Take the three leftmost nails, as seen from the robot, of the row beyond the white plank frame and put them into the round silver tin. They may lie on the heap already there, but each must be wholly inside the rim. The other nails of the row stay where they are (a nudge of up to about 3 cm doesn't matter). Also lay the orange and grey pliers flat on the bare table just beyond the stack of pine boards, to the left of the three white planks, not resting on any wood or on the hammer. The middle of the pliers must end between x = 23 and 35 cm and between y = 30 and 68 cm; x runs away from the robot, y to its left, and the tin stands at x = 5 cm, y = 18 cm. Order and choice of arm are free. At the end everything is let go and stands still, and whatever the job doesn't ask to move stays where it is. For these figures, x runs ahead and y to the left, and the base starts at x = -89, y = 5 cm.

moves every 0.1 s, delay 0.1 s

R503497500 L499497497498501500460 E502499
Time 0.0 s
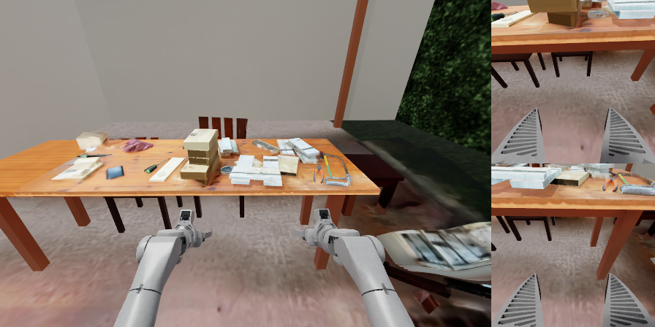C528 R569666410500565576600497502119e554607261 L444667408497567574600497507119e438607262 E500527

R505493499501500500500 L498493493496503500460
R513485497503500500500 L496483486492506500460
R518480495504500500500 L495475480488509500460
R522475494504500500500 L493469477488512502460
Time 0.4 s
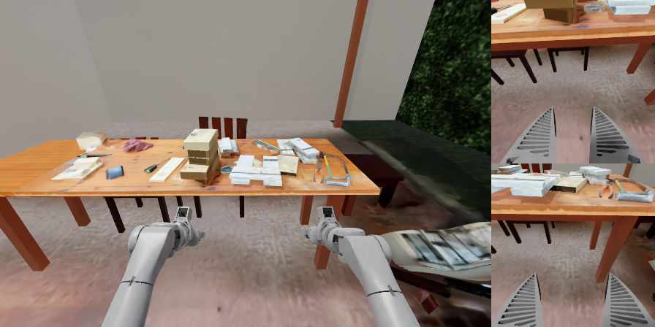C528 R572660410500562578600497502119e556608260 L444664403502574568600497501055e433605264 E500527

R512485495 L493478487492507502471
R514484495502500500500 L490478485490508503486e414440527
R518478495504500501500 L491473477486512505495e402412537
R524472494505500500500 L482462465482517509500e394380545
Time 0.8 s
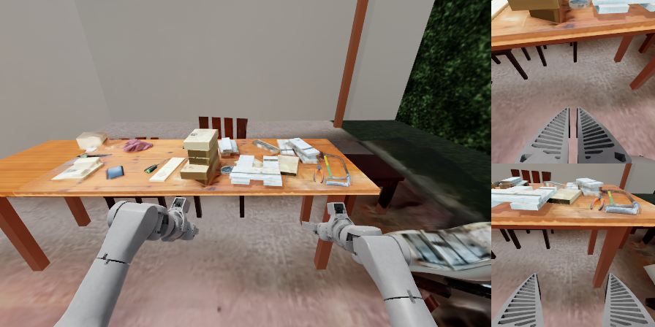C528 R579652408500558581600497501119e559608257 L446656398510579560599496489013e418596271 E500527

R522471494505499500500 L473454455479520512500e401359548
R523471494505499500500 L463448446477522514500e412343547
R524472493505500500500 L453443441476524516500e428332543
R523471493505500500500 L442439442477523518500e447330535
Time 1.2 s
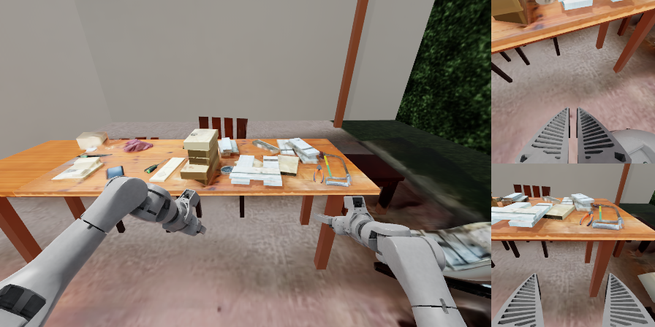C528 R589639406500552585600498502119e565609254 L456650391519587547594498465013e400574282 E500527

R522470494505500500500 L433435453481519517500e467343523
R523469495505500500500 L445434461485519514500e485363513
R523469494505499500500 L461434466487521512500e497382508
R524469494505499500500 L473433470489524511500e505398505
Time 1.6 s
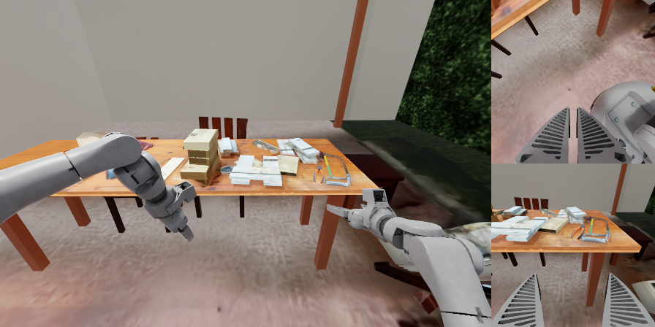C528 R599626404500545589600498501119e570609252 L447640375512597523581504441013e391535294 E500527

R523469494505500500500 L483434473491526511500e511413503
R523468495505500500500 L491436477492528510500e515424502
R522469495505499500500 L500443483494527509500e518436502
R521471495505499500500 L505451484494526508500e520446502
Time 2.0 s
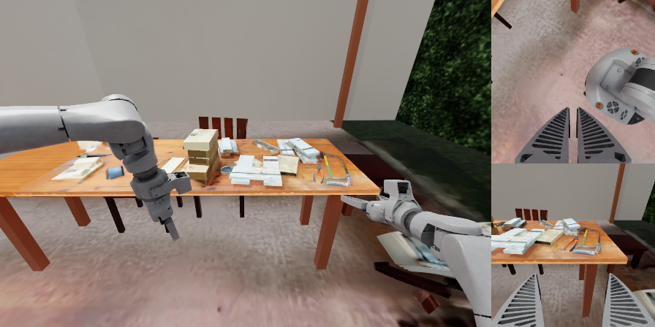C528 R609613402500539592600498501119e575608252 L441625363505600506559502420013e394510297 E500527

R517475496504500500500 L508461494497520505500
R513480497504500500500 L507474497498515503500
R508487499 L505485497499510502500
R505491499 L504490498500506502500
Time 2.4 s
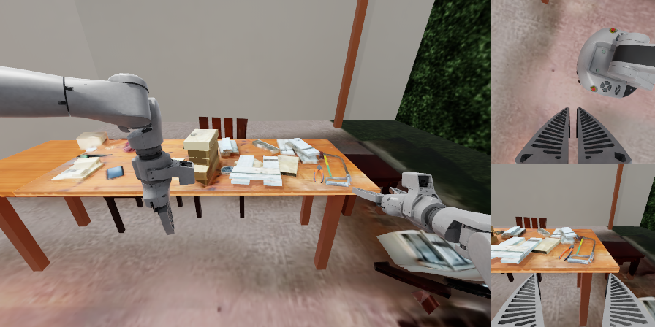C528 R616604401500534594600498501119e578608252 L443613358498600499537499407013e400496297 E500527

R502496500 L502495499500503501500e507488500
R500497500 L502498500e506491500
R499498501 L502495505
R499498501 L501498502
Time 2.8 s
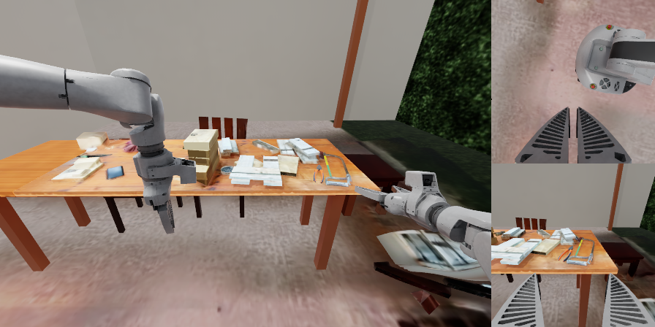C528 R617603400500533594600498501119e579608252 L443612358497600498534499406013e402493297 E500527

L501499501
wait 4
B505500499
B510499498
B515499498
B519499497
B521498497
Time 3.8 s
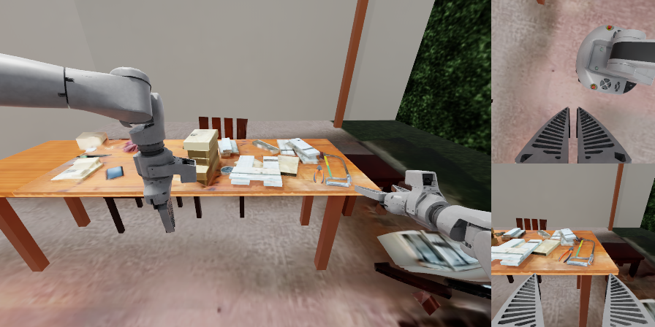C528 R616602401500533594600498501119e579608253 L443611358497600499533500406013e402492298 E500527

B522498497
B522497497
B523497497
B523497497
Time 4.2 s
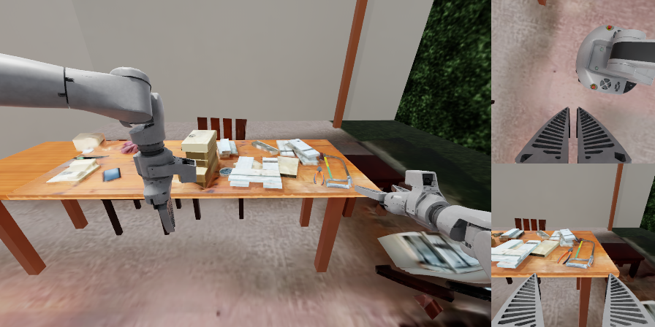C526 R614597405500533594600498501119e576602257 L441606364497600499533500405013e399487303 E500527

B523497497
B522498496
B522498496
B522498496
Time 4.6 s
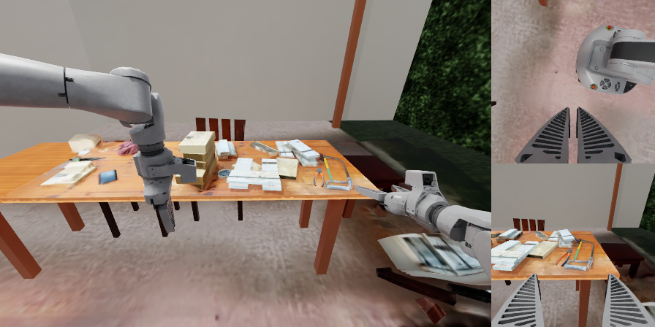C526 R618598401501533594600498500119e579604253 L444607360497600499532500405013e402488300 E500527

B522497497
B522497497
B523497497
B523497496
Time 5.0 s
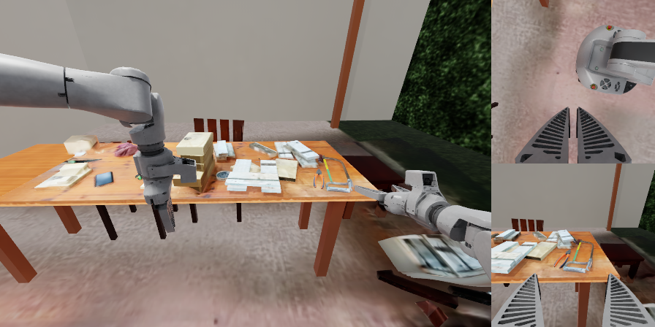C526 R616596403499533594600498502119e579601255 L443605360497600499534500406013e402486299 E500527

B523497496
B523497496
B522497497
B522498497
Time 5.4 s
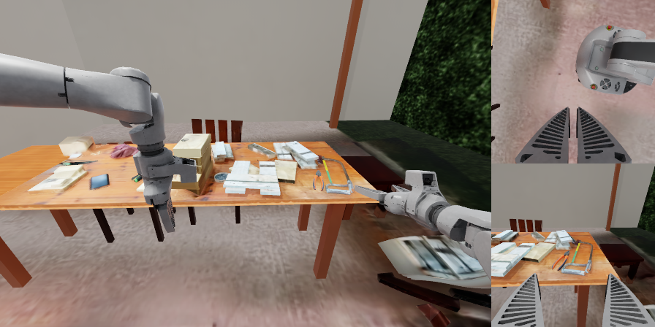C527 R618600401500533594600498500119e579605253 L444608360497600499533500405013e403490299 E500527

B522498497
B522498497
B522497496
B522497496
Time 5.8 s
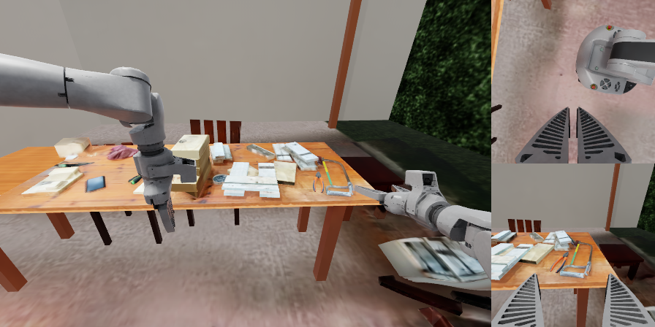C527 R617602402500533594600498501119e579607253 L443611360497600499533500406013e402492299 E500527

B523497496
B523497497
B523497497
B523497497
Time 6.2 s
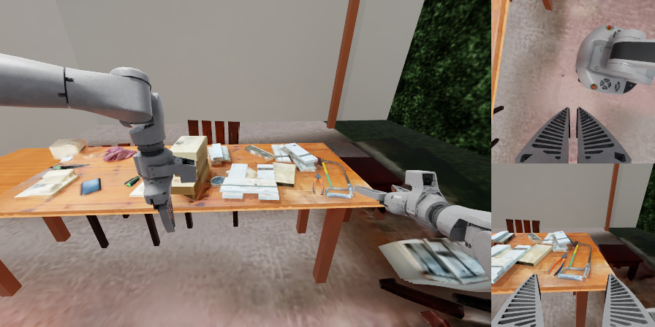C527 R617601401500533594600498501119e579606252 L444609359497600499533500406013e403491298 E500527

B522498496
B522498496
B522498496
B522497496
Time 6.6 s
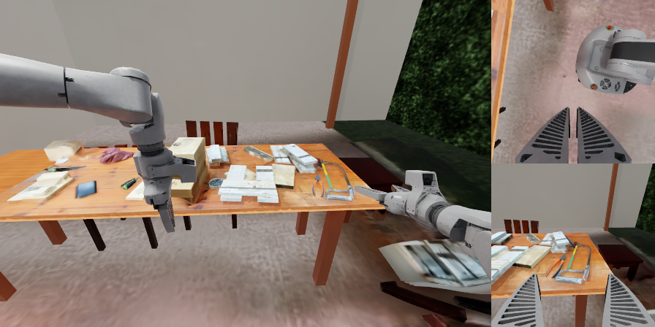C527 R618601400501533594600498500119e580606252 L445609359497600499532500405013e403491298 E500527

B522497497
B523497497
B523497497
B523497497
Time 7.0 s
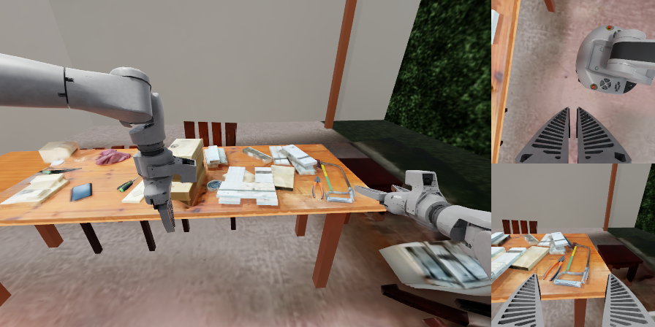C527 R618598399500533594600498501119e580603251 L444606358497600499533500405013e403488297 E500527

B523497496
B522498496
B522498496
B522498497
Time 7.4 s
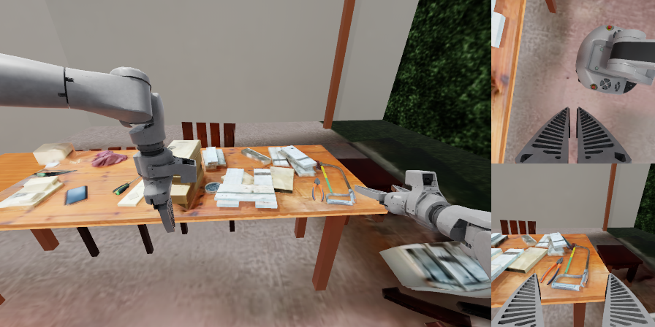C527 R617600403500533594600498501119e579605255 L443609362497600499533500406013e402490301 E500527

B522497497
B522497497
B523497496
B523497496
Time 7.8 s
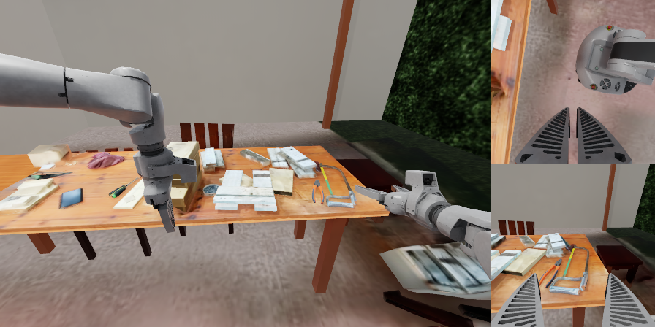C526 R618599402500533594600498501119e580604254 L444607360497600499533500406013e403489299 E500527

B523498496
B523498497
B522498497
B522497497
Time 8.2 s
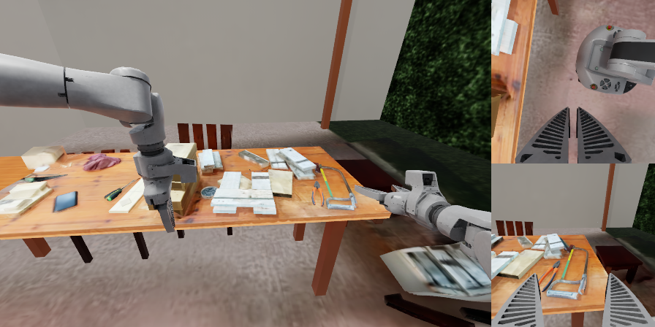C527 R618601401500533594600498501119e580606253 L445610359497600499533500406013e403491298 E500527

B522497496
B522497496
B522497496
B523497496
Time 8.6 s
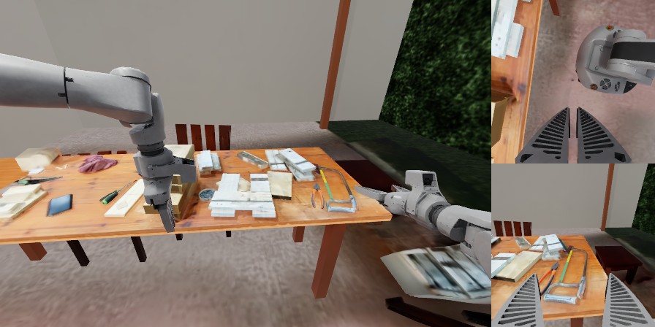C527 R614599405498533594600498503119e579604256 L442608360497600499535500406013e402489298 E500527

B523498497
B523498497
B523498497
B522498497
